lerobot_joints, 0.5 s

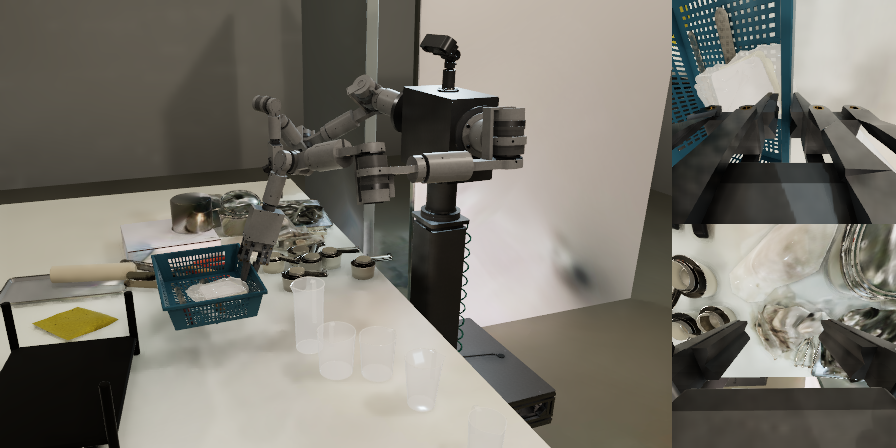R joints 131 -51 -82 -99 51 140 27, 400 -481 213, 0 0 -100, -2 -100 0, 74. L joints -2 72 11 -67 -82 64 18, 650 159 188, 31 -5 -95, -95 -2 -31, 11. Camera 934 1679 900, -32 -88 -34, -94 34 0
{"right_j1.pos": 130.7, "right_j2.pos": -50.9, "right_j3.pos": -81.6, "right_j4.pos": -99.0, "right_j5.pos": 51.3, "right_j6.pos": 139.9, "right_j7.pos": 27.5, "right_grip.pos": 100, "left_j1.pos": -1.5, "left_j2.pos": 72.2, "left_j3.pos": 10.7, "left_j4.pos": -66.7, "left_j5.pos": -82.2, "left_j6.pos": 63.8, "left_j7.pos": 18.0, "left_grip.pos": 15}

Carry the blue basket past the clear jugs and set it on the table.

{"right_j1.pos": 130.4, "right_j2.pos": -51.1, "right_j3.pos": -81.4, "right_j4.pos": -99.4, "right_j5.pos": 51.4, "right_j6.pos": 139.9, "right_j7.pos": 27.7, "right_grip.pos": 100, "left_j1.pos": 8.5, "left_j2.pos": 76.2, "left_j3.pos": 11.3, "left_j4.pos": -59.5, "left_j5.pos": -75.8, "left_j6.pos": 56.8, "left_j7.pos": 17.9, "left_grip.pos": 0}
